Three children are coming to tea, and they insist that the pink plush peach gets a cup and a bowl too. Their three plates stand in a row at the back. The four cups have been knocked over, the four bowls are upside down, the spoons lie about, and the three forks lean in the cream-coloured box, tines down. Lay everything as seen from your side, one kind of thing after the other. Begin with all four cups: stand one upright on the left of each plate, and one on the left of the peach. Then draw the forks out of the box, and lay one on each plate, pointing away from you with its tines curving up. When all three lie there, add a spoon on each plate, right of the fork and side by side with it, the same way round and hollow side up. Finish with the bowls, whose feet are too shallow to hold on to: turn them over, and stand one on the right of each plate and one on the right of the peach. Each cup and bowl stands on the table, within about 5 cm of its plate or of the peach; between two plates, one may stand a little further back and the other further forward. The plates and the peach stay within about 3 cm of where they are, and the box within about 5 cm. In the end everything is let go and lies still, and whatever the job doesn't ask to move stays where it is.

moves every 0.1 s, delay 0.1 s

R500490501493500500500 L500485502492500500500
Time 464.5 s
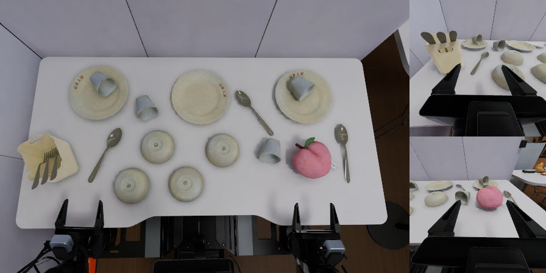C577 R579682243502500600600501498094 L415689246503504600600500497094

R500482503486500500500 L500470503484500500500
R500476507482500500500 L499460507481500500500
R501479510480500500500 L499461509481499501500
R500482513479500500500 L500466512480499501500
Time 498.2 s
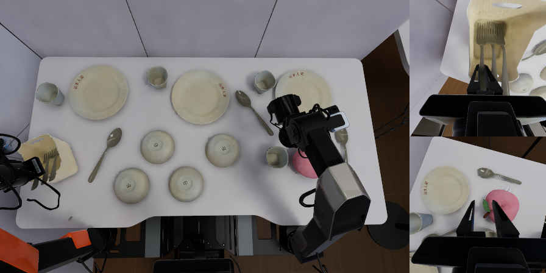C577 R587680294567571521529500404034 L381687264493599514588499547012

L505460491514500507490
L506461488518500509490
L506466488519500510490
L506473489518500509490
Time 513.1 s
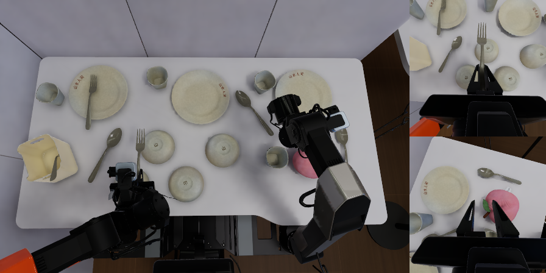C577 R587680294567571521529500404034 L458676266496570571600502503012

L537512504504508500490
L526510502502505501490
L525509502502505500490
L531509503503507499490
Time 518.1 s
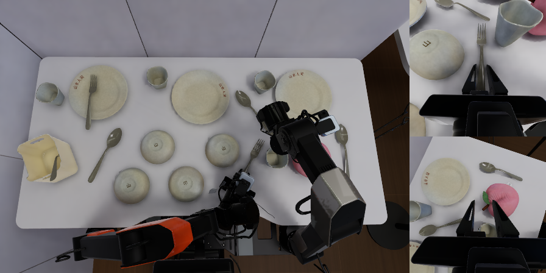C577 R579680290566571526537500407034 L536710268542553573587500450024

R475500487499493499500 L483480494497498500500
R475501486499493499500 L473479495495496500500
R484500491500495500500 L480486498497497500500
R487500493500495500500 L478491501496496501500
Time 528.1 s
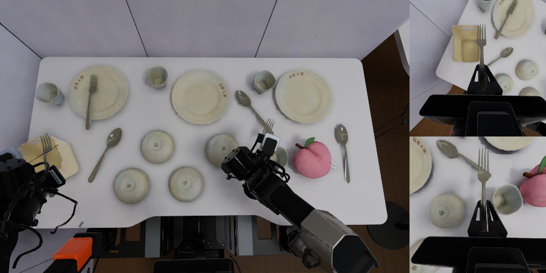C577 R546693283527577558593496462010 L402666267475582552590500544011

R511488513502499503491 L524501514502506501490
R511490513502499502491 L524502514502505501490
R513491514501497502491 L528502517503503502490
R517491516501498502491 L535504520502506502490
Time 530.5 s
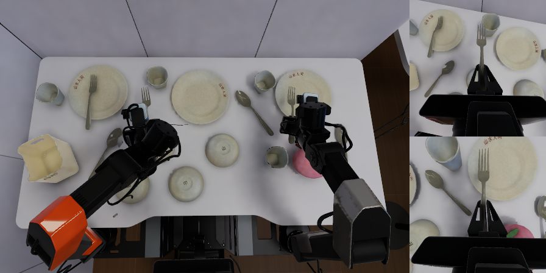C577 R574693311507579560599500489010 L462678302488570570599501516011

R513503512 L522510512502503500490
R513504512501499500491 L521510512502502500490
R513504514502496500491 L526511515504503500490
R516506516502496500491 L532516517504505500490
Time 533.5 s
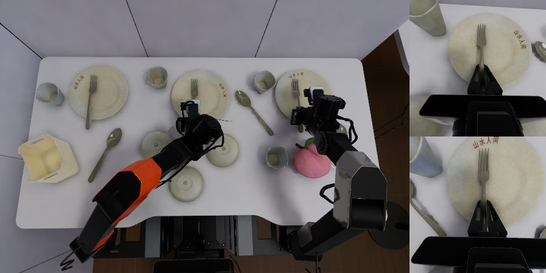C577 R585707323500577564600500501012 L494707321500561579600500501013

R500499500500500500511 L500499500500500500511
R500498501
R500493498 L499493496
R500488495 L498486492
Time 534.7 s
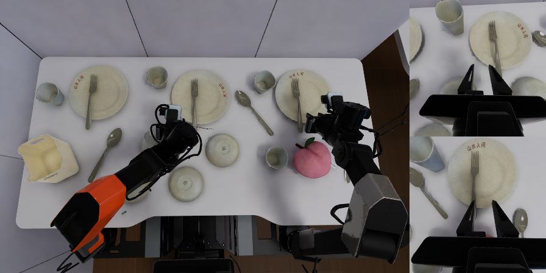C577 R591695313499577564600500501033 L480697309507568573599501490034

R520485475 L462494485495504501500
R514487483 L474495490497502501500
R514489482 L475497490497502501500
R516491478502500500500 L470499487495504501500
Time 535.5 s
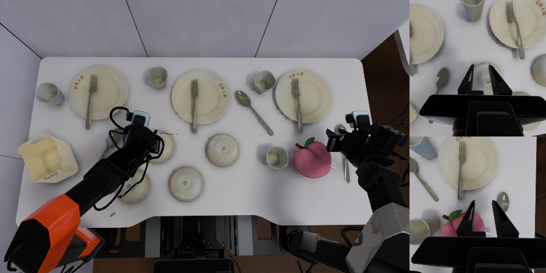C577 R603689298499575566600500502033 L459694299513575565597502478034

R522499473502501500500 L461499484494503501500
R515498482 L474498490497502500500
R515500481 L474499490497502500500
R516503478502500500500 L469501487495504501500
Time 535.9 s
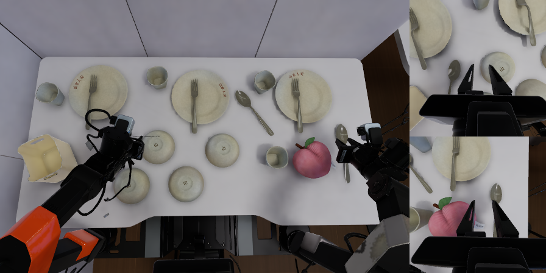C577 R610689291498574567600500503033 L448693294516579559596502472034

R521505474 L462500485495503502500
R515503482502502500500 L475499490497501501500
R514505483 L475500490496502500500
R516508480502500500500 L470501487495505501500
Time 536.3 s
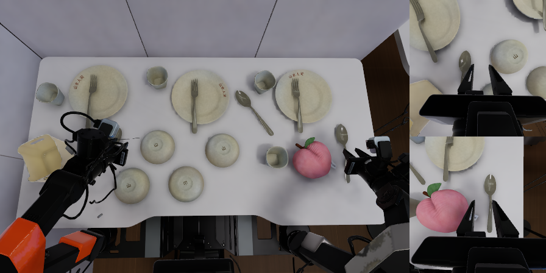C577 R616692283498573568600500503033 L438694289518583554594502466034

R519510478 L464500486495502501500
R515508484501502501500 L474499489496501500500
R509508491 L479502492497501500500
R506508495501500500500 L482503494498502500500
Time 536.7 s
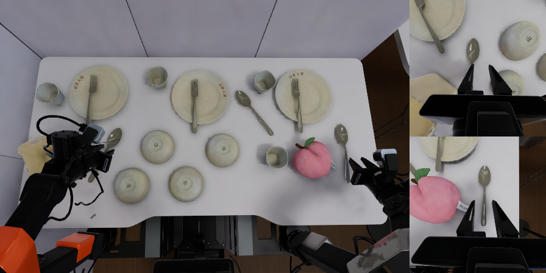C577 R621694276498571570600499503033 L426694284520586547591501459034

R505507496 L483503494497501500500
R504506496 L485503494497501500500
R503505497 L488502495498501500500
R502503499 L492501498
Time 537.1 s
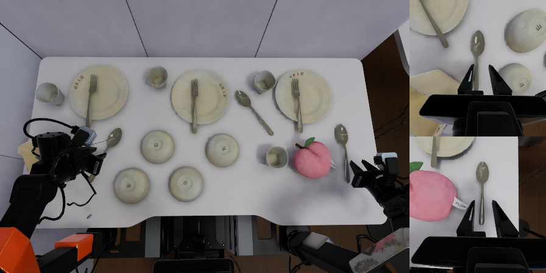C577 R623697275498571570600499504033 L421696282521588544590500456034

R501505500 L496503499
R501506501 L497506500499500500500
R501508501 L497508500
R501508502 L497508501
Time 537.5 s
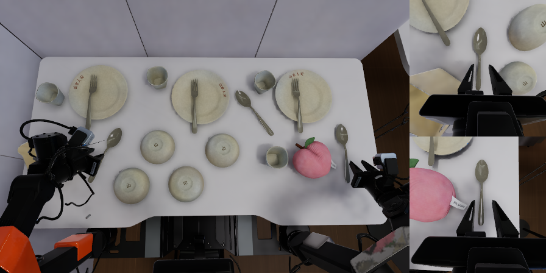C577 R623698275499571571600499503033 L420697282521588543590500456034

R501507501 L497507500499501500500
R500504501 L498504500
L499502500
hold
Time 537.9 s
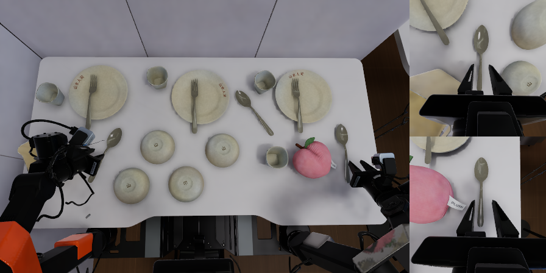C577 R624700275498571570600499503033 L419699282521588542590500455034

hold
R498509505501501500493 L501510502
R497516509501502500493 L502517504
R494519509 L502520502
R495516508 L502516502
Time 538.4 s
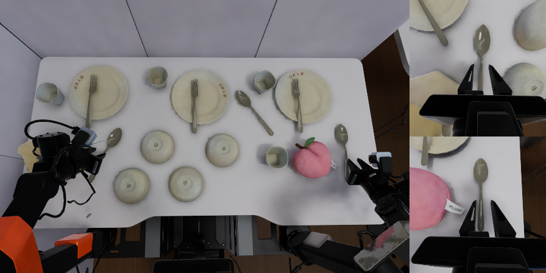C577 R623704278500569572600498502027 L419703283521588543590500456034

R497510505 L502510501
R499509504 L502508501
R500508504 L501507502
R499509503 L501508501
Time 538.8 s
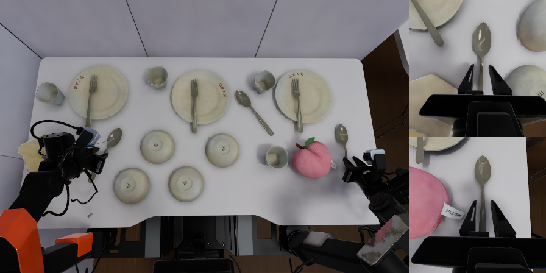C577 R623707280499570572600499502027 L420706284521588543589500455034

R499509503 L501509501
R499508503 L502509501
R499508504 L502508502
R499506503 L501505501
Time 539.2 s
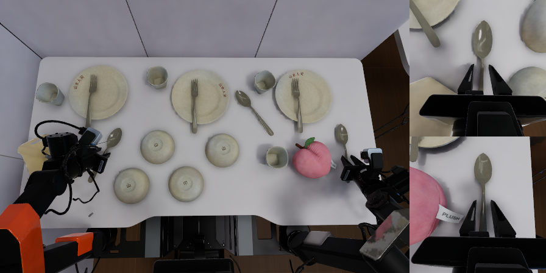C577 R623709281499570572600499502027 L420709285522588542589500455034

R499504501499500501473 L500503500499499500466
R499502500499501501473 L500501500500499500466
R500501500500501500486 L500501500500500500481
R500501500500500500491 L500500500500500500492
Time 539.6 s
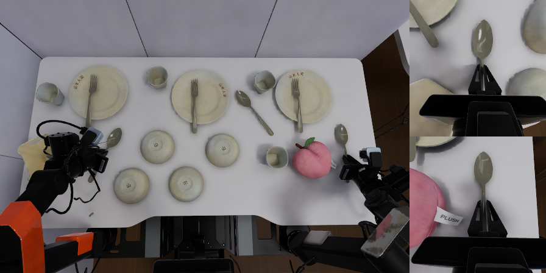C577 R623710282499570572600500502010 L420710285521588542590499456009

R499501500499500500491 L500501499500500500492
R499501500499500500491 L500501499500500500492
R500500500
hold
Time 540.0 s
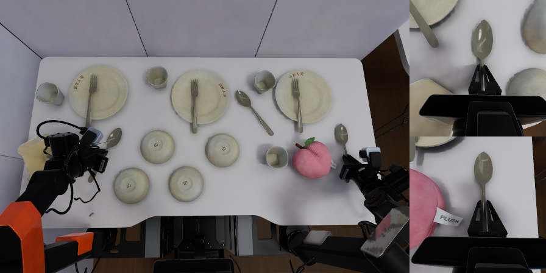C577 R623710282500570572600499502010 L420710285521588543590500456009

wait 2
R499490500 L500491501
R499481502 L500481503499499501492
R496470509 L501479509500498501492
R494462516501500498491 L502479516503497500492
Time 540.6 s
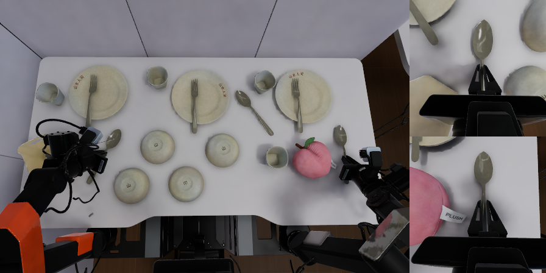C577 R621709281498573569600502501010 L420708284520589540590499457009

R494466516502499498491 L501487513
R490469521502498498491 L501490520500496500492
R487472524 L500491529499492501492
R484471528501498498491 L501489535500492501492
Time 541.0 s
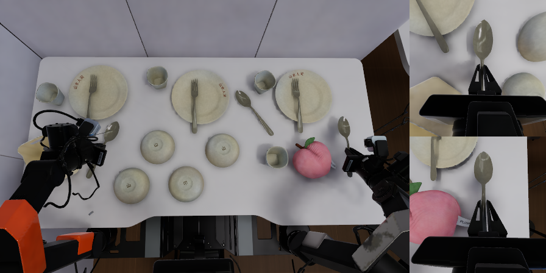C577 R618698287498574567600502500010 L420703290518590541593499463009

R484476530 L499489536500492500492
R482480532501498499491 L497489539500492500492
R480484533500498499491 L496490541500491501492
R487491522 L498492527501494501492
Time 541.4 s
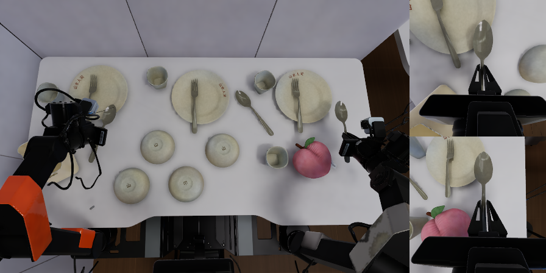C577 R612690297500574567600501500010 L419701304512591541597499475009

R486497523 L499494527501495500492
R485501527499500500491 L497494533500492500492
R479502534 L496494543501490501492
R486501523 L499495527501494500492
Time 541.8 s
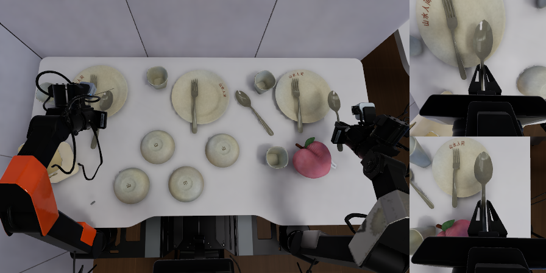C577 R607689306500575566600500499010 L418699315507591540599499485009

R487508522 L499496523501495500492
R486513526 L498497525500493500492
R482516531500499500491 L498497532501493500492
R485521524 L499502523500495500492
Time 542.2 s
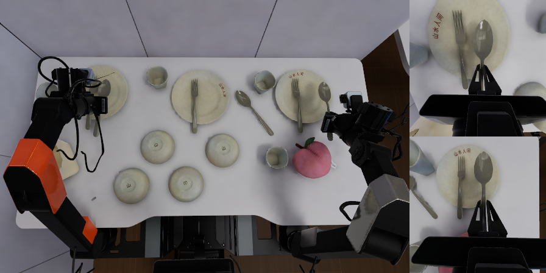C577 R600694316500576565600500500010 L417700326503592539600499496009

R490521518 L499503515501497500492
R493519512 L499502509
R494516509 L500501507501498500492
R496513506 L499503506
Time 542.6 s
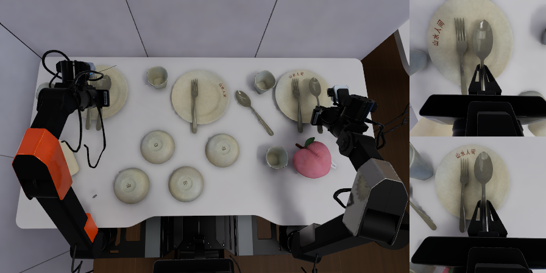C577 R597700322500576565600500500010 L416702330501592538600499499009

R498511504 L500505505
R499509503 L500505504
R499507503 L500506502
R499506503 L500505503
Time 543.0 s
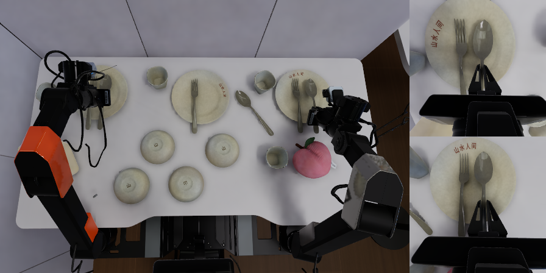C577 R597704322500576565600500501010 L416705331501592539600499500009

R499506503 L500505503
R499505502 L500504503
R500502502 L500502502
R500499502 L500499502
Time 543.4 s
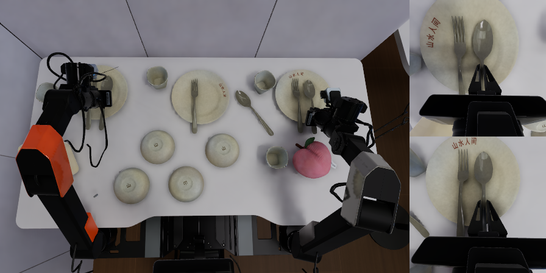C577 R597706323500576565600500501010 L416707331501592539600499500009

L500498501
L500498501
L500498501
L500498501
hold
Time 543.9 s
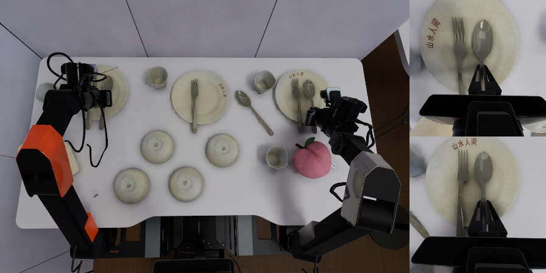C577 R597706323500576566600500501010 L416707331501592539600499500009

hold
R500499501500500500515 L500499501500499501516
R500499500500500500515 L500499501500499501516
R500500500500500500511 L501499501500500500512
hold
R499493498 L500493498
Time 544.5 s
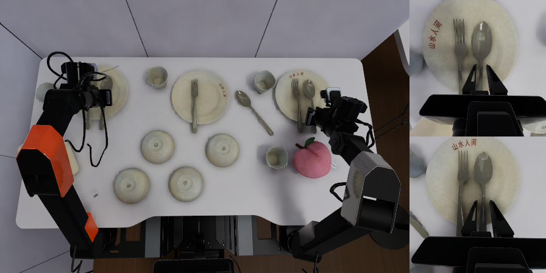C577 R597706323500575566600500501023 L416707332500592540600500501023

R499487495 L500485496500501500500
R496482492500498500500 L502472496500504499500
R493476492501496500500 L504462495500507498500
R489479494502494500500 L507459493502512497540
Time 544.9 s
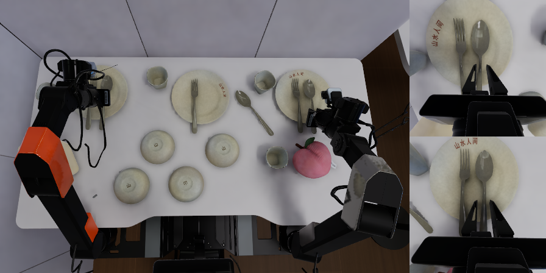C577 R596703320498577564600501502023 L418698329503593537600498495023

R487483495503494500500 L509461490502516496540
R489490496502495500500 L505474492501510497540
R479492495501491500500 L505479489502510498537
R468493492501486500500 L509481480503514497525
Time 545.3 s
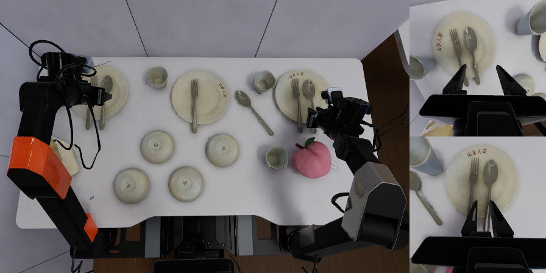C577 R592698319494575566600501509023 L421688326513591538597495478076

R472495493501488500500 L506484482502510497510
R472495493502489500510 L505488478504510498500
R467495492502487500510 L508493471506513497500
R470496493501488500506 L506495472504509497500
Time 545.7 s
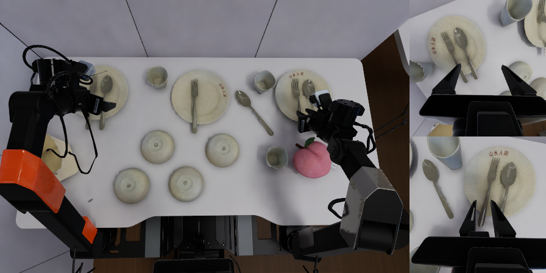C577 R581697317483574565597501525030 L425683318524589539592493460093

R470496494502488500500 L506496472505509497500
R467498494502486500500 L508499469507512497500
R470499494502488501500 L506500470505509497500
R471499495502488501500 L506498470506509497500
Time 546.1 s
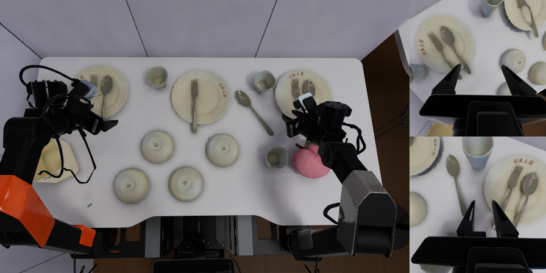C577 R569696314472573562591501541033 L428681307534584542584493446093

R467499494502486500500 L508499468507512497500
R471500495502489500500 L507500471504509497500
R478502497501491500500 L506498472505509497500
R484503498501493500500 L507499471506510497500
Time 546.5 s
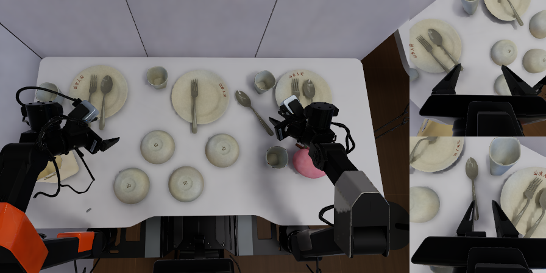C577 R557696312461571559584500555033 L432680295545578543573495432093

R486504499501494500500 L506499471505509497500
R491504499500496500500 L504499482503505499500
R494506500 L502500486503504499500
R495507501 L504500487503505498500
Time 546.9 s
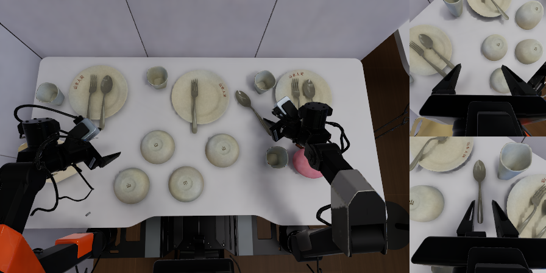C577 R554697312458570558581500559033 L434680287551575542567497425093

R495507501 L503500486503505498500
R496507501500498500500 L502499489503504499500
R497506501 L501500491502502499500
R498505500 L501499492502502499500
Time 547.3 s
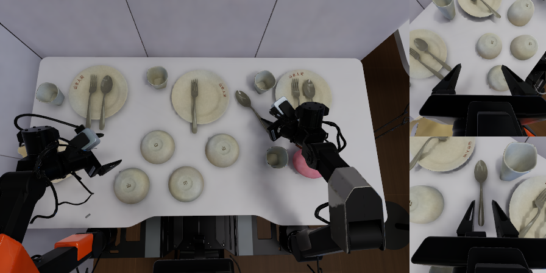C577 R553698313458570558580499560033 L436680282555573541562498421093

R498505500 L501500492502503500500
R497505500 L502499493502503500500
R497505500 L502500493501502499500
R498504500 L501500495
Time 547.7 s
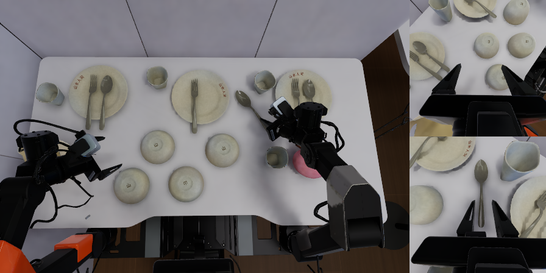C577 R552700313457570558580499560033 L437680279557571541558499419093

R499503500 L500500498
hold
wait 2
R496509502
R494516505
